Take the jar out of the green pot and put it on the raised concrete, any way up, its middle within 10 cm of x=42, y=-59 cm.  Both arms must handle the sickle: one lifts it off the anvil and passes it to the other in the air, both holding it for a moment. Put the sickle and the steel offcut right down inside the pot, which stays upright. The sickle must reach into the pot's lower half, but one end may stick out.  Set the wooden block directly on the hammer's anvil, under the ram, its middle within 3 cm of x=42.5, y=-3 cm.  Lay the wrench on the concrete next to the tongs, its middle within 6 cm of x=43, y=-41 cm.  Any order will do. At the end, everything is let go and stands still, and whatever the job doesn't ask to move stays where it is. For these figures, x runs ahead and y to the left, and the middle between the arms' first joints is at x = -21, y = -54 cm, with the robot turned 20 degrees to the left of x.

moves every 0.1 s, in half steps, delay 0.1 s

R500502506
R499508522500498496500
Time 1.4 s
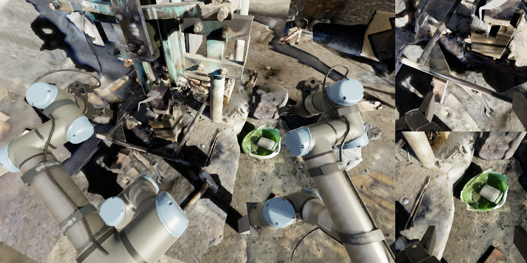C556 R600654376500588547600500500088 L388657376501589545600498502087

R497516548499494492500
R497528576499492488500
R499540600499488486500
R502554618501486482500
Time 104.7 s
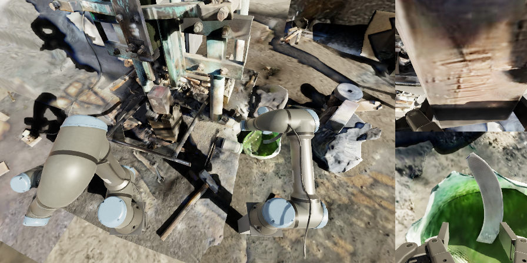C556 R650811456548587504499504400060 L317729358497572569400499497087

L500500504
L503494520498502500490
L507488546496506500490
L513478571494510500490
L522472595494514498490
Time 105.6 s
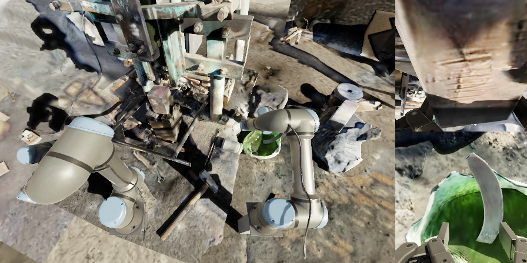C556 R650811456548587504499504400060 L324721386506576565400500510087

L615440683498520502490
L641438685500520500490
L663432683502520500490
L686432674504518500490
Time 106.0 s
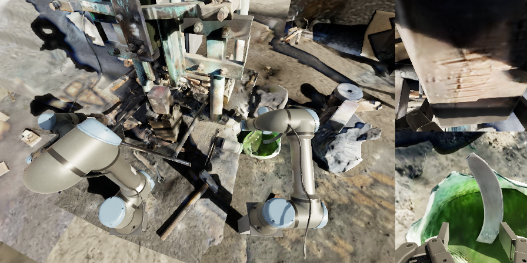C556 R650811456548587504499504400060 L346709419514577563403499523087

L703430659506518500490
L714432638506518496490
L714434616508516495490
L709440592508514493490
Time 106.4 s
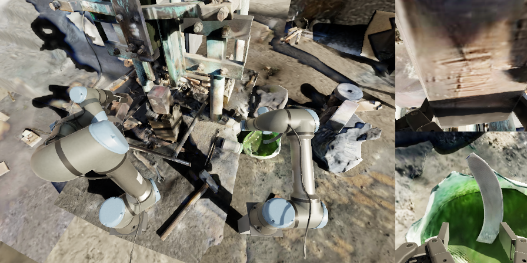C556 R650811456548587504499504400060 L383696447522574564406499534087

L691448569508512493490
L662456549506510494490
L623466534504508496490
L575480519
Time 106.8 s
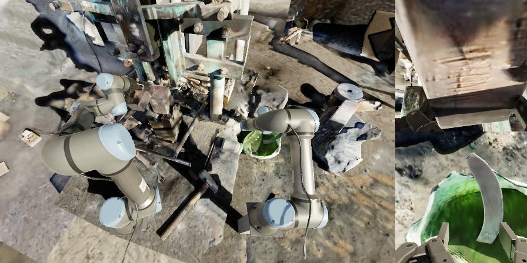C556 R650811456548587504499504400060 L416687460530570565409502541087

L533492508
L510500501
hold
hold
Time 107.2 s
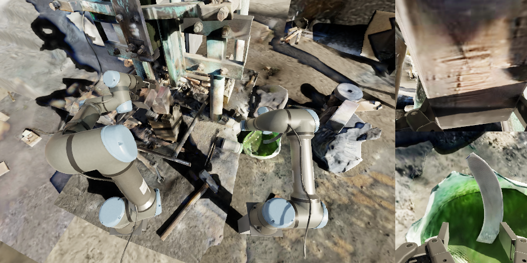C556 R650811456548587504499504400060 L423685461531570564409502542086

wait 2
L502500504
L503502508
L507502516
L512502523
L514502527
L514504527
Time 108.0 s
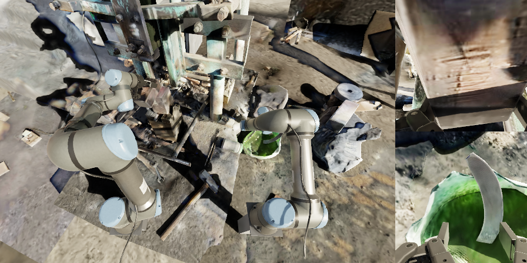C556 R650811456548587504499504400060 L425685464531570565409502542086

L512504527
L514504527
L512502527
L514504527
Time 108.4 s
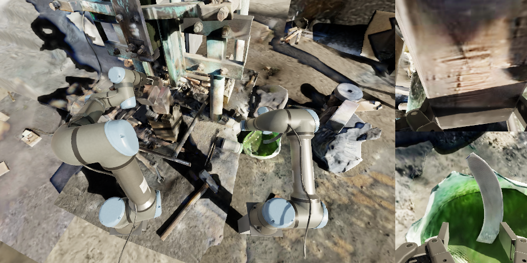C556 R650811456548587504499504400060 L427686469531570565409502542086

L512504529
L514504527
L514502527
L514504527
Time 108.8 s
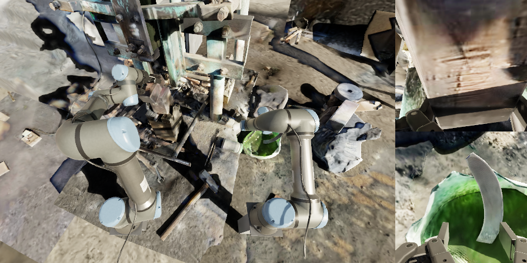C556 R650811456548587504499504400060 L429686475531570565409502542086

L514510525
L512512523
L507508516
L507508514
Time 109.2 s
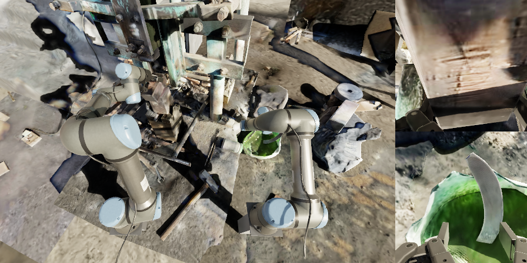C556 R650811456548587504499504400060 L432688479531570565409502542086

L507512512
L509514513
L507512512
L507510512
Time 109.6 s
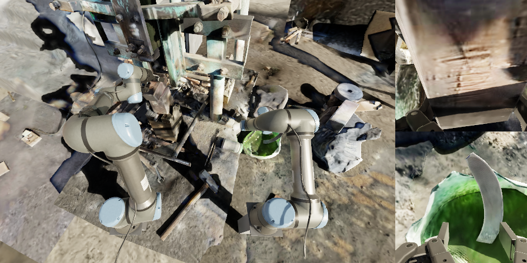C556 R650811456548587504499504400060 L433690481531570565409502542086

L505510510
L505510510
L505510510
L505510508
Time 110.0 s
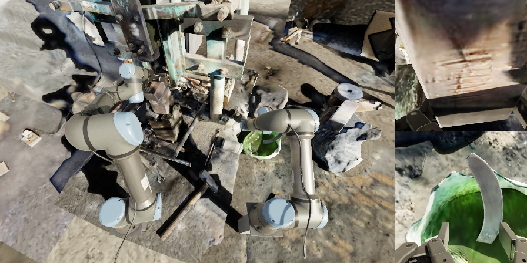C556 R650811456548587504499504400060 L434691483531570565409502542086

L504510506
L504510506
L504510506
L502510504
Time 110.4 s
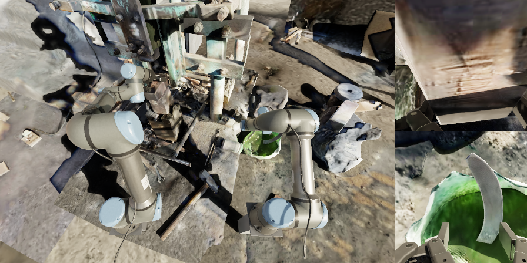C556 R650811456548587504499504400060 L435692485531570565409502542086

L502508504
L502510504
L502510504
L502510502
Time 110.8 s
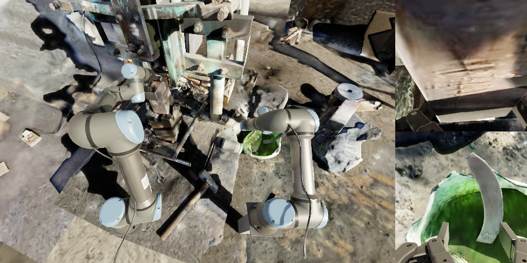C556 R650811456548587504499504400060 L435693486531569565409502542086

L502510502
L502510502
L500510502
L500510502
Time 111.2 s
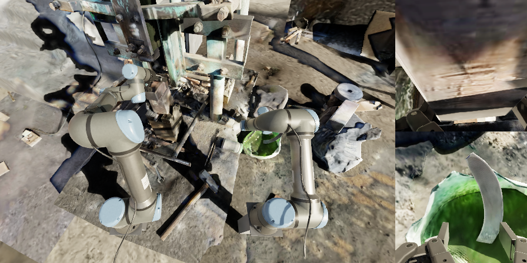C556 R650811456548587504499504400060 L436694486531569565409502542086

L500510502
L502510502
L502510502
L502510502
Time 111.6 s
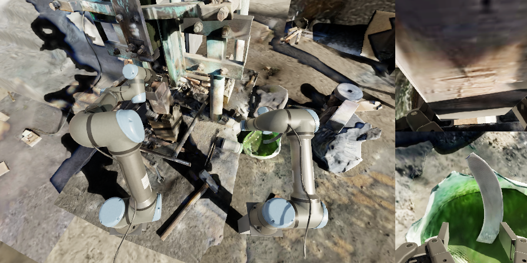C556 R650811456548587504499504400060 L436695487531569565409502542086

L502510500
L500510500
L500508500
L500508500
L500506498
L500506498
L500506498
L500504498
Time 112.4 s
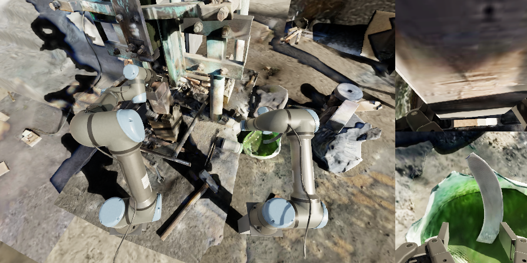C556 R650811456548587504499504400060 L436695487531569565409502542086

L500504498
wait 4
L500502500
L500504500
L500504500500500500514
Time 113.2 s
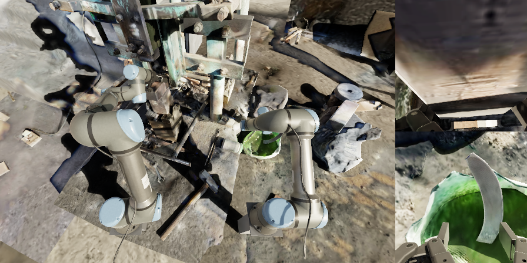C556 R650811456548587504499504400060 L436696487531570565409502542086

L500504500
hold
hold
L500496500
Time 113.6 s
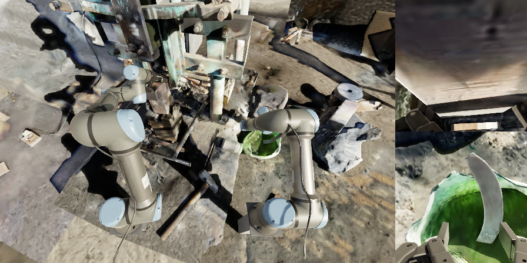C556 R650811456548587504499504400060 L436697487531570564409502542087

L498494500
L498490496
L496482494
L494478494
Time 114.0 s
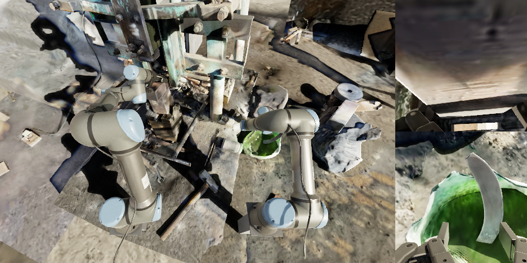C556 R650811456548587504499504400060 L436696487531570564409502542087

L494480494
L494480494
L493478492
L493478490
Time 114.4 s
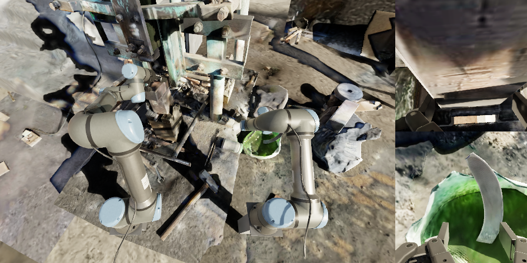C556 R650811456548587504499504400060 L435693486531570564409502542087

L493478490
L491476489
L491476485
L489474481
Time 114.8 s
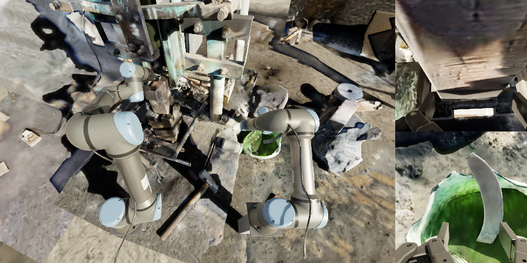C556 R650811456548587504499504400060 L434690484531570564409502542087

L491474481
L489474481
L491474481
L489474481
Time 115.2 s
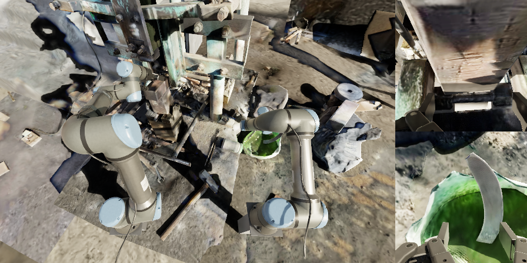C556 R650811456548587504499504400060 L432686480531570564409502542087

L489474481
L491480485
L493482488
L496490494
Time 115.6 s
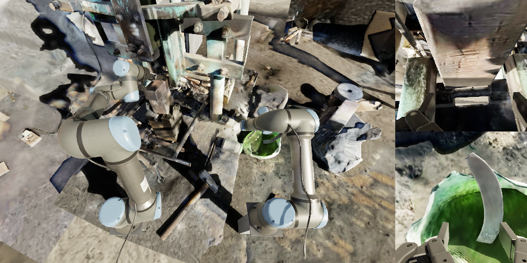C556 R650811456548587504499504400060 L431683477531570564409502542087

L496492496
L498496500
L500494500
L500496500
L500496500
L500496500
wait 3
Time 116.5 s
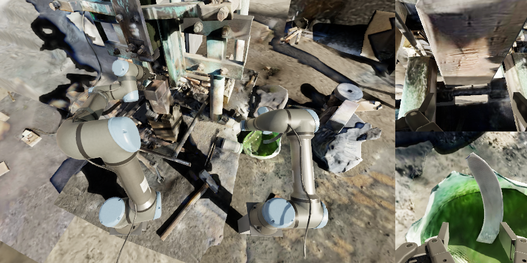C556 R650811456548587504499504400060 L431682476531570564409502542087

hold
L488500501
L454504499498498502500
L402510497494498506500
L349516490493496509500
L304518479491496509500
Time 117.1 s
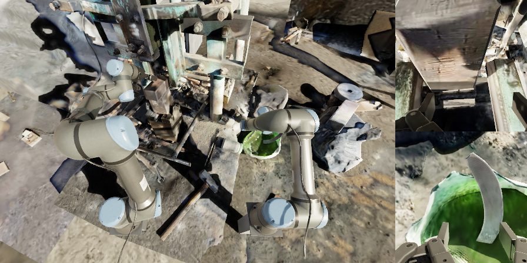C556 R650811456548587504499504400060 L419683476529572563409501541087

L271520461490494507500
L243520439488494507500
L226518414490494505500
L218516385490494503500
